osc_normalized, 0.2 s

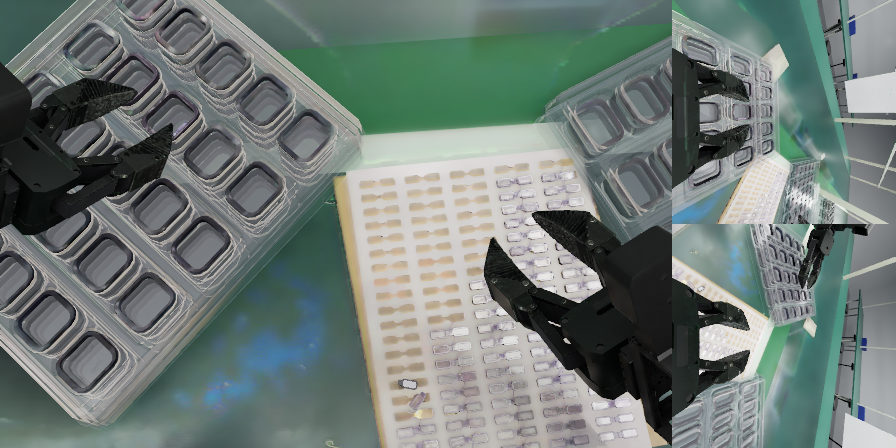R 337 -160 140, 70 36 -62, 48 -88 3, 40. L 473 159 111, 57 -59 -57, -72 -69 0, 46. Camera 164 3 863, 25 -1 -97, -5 -100 0

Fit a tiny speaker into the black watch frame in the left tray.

[0.000, 0.000, 0.000, 0.000, 0.000, 0.000, 0.15, -0.021, 0.025, 0.046, 0.000, 0.000, 0.000, 0.01]
